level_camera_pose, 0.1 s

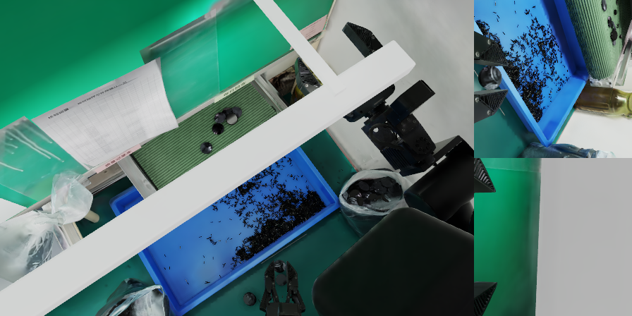R 136 604 412, -60 -14 79, 80 -5 60, 103. L 111 1079 47, 3 52 85, 100 0 -4, 31. Camera 1214, 0 95 30, 100 0 0
R534651353440486579580495560103 L528770262503552585600500496031

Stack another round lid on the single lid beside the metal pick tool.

R534651353440487579580495560103 L532784255503553585600500496025
